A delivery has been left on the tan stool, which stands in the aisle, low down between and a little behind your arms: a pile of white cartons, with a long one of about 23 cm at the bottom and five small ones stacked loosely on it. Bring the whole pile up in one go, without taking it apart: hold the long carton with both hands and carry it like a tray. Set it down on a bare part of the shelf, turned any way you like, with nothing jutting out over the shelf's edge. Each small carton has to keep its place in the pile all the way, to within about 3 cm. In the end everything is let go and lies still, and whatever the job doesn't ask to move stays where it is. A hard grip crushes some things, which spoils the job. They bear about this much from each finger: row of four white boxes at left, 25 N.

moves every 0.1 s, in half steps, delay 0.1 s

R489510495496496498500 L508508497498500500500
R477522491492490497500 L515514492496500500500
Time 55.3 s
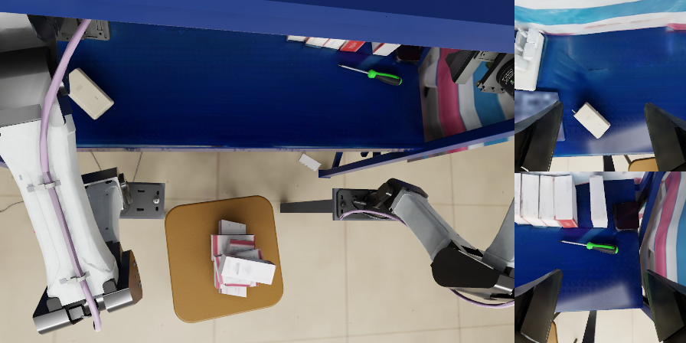C575 R634636327500558581600500500087 L459633330501555583600499500087

R456540481485482494500 L528528485490500497500
R445552471479476491500 L535534478489498495500
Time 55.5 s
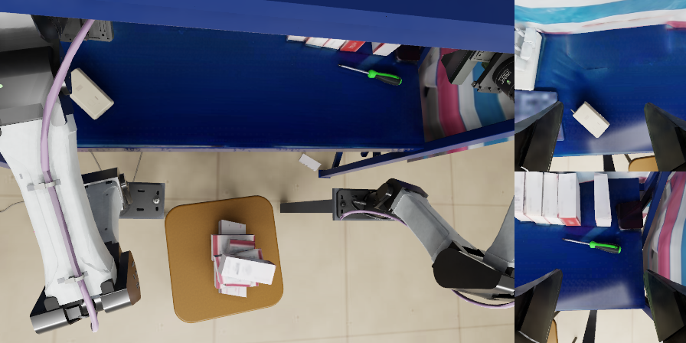C575 R631639327497560580600500504087 L460634330502556582600499499087

R438556463475472487500 L538538470489496495500
R440558459476470485500 L538542466487494494500
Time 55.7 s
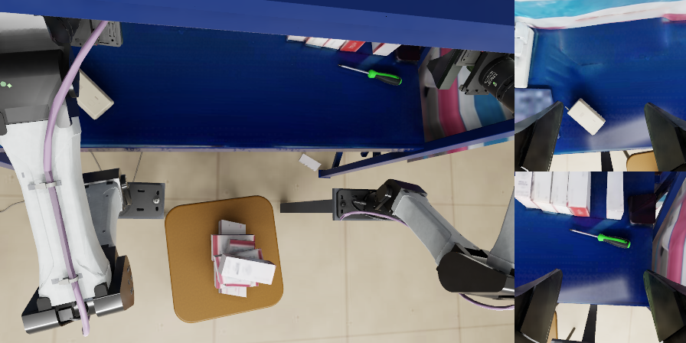C575 R625643325491565576599499513087 L464637329504559581600497497087

R445558455474470483500 L536542464486494496500
R447558454474468481500 L534542466486494496500
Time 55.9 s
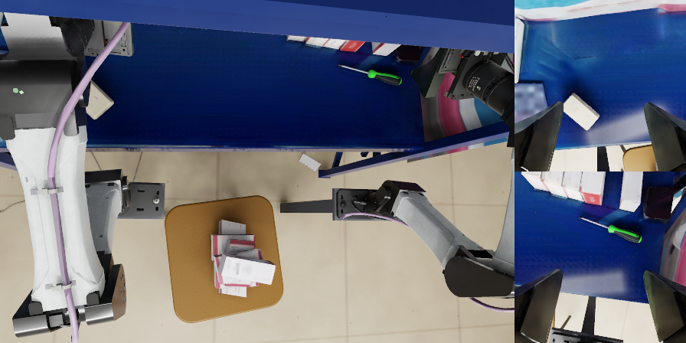C575 R619647323486570570598497522087 L468641326505562579600497496087

R447556452472466481500 L532544466484492496500
R447556450472466479500 L532546466484492498500
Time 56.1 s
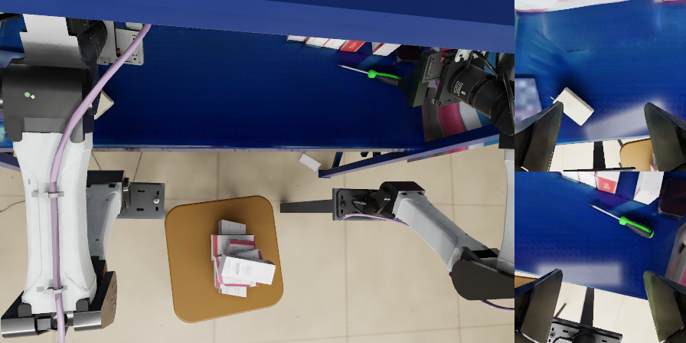C575 R614651319482574564595496532087 L471644324506564576600496495087

R450558448470464478500 L534546466484494498500
R450560446469462476500 L532546464486494498500
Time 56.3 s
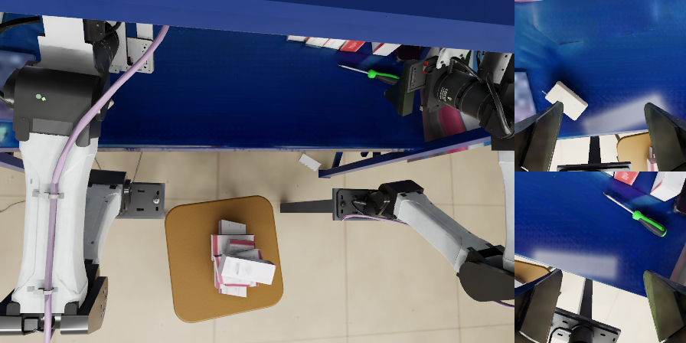C575 R608655316478579558590494543087 L475648322507568573600496494087

R452558444469462474500 L530546463486492498500
R453554440471460474500 L531544461486492498500
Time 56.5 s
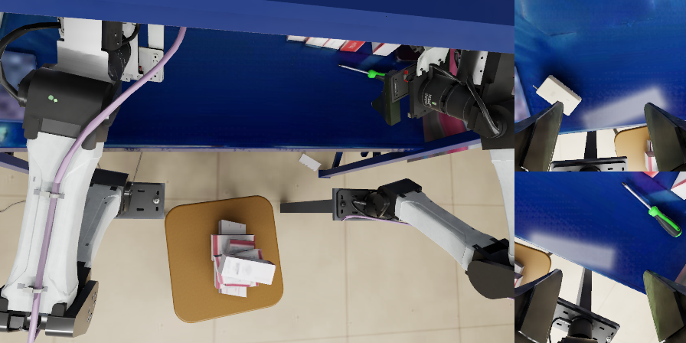C575 R602659312476584549585494553087 L479651320508570571600495493087

R455552436473460473500 L530546463486494500500
R459548435475460473500 L528546463486494500500
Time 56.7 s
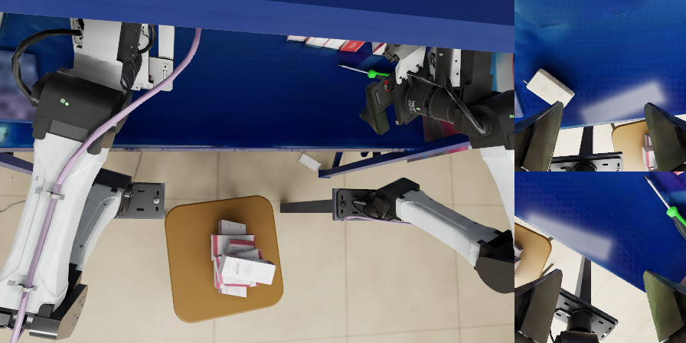C575 R597662308474588541577493564087 L483655317509573568600495492087

R460546433475460471500 L526548463488494503500
R461544433477460471500 L527546461488492503500
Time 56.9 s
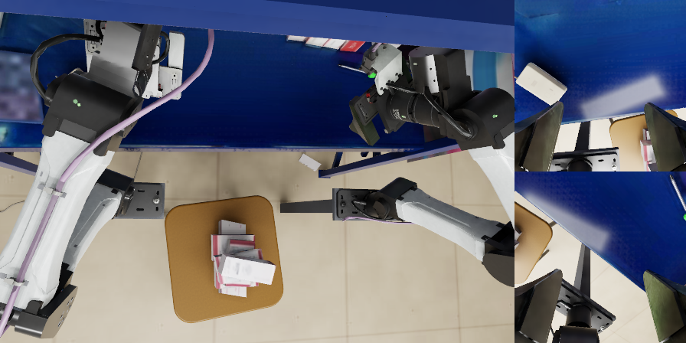C575 R590666302475592530565493576087 L487660314510576564599495490087

R464542429479460471500 L527546461488492503500
R466540428481460472500 L525544463488492503500
